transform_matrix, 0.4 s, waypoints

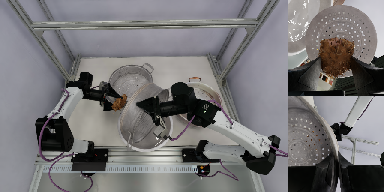R 131 17 374, -6 96 -27, -5 27 96, 9. L 218 131 243, 4 -92 -40, 48 -33 81, 64. Camera -165 -16 953, 51 2 -86, 1 -100 -2
right matrix: -0.997 -0.049 -0.061 0.131 -0.072 0.272 0.960 0.017 -0.031 0.961 -0.275 0.374; gripper: 0.009
left matrix: 0.878 0.477 0.036 0.218 0.218 -0.333 -0.918 0.131 -0.426 0.813 -0.396 0.243; gripper: 0.064

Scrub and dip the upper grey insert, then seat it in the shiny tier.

right matrix: -0.987 -0.144 -0.073 0.124 -0.098 0.178 0.979 0.018 -0.128 0.973 -0.190 0.405; gripper: 0.000
left matrix: 0.912 0.406 0.055 0.232 0.179 -0.274 -0.945 0.124 -0.369 0.872 -0.322 0.265; gripper: 0.025
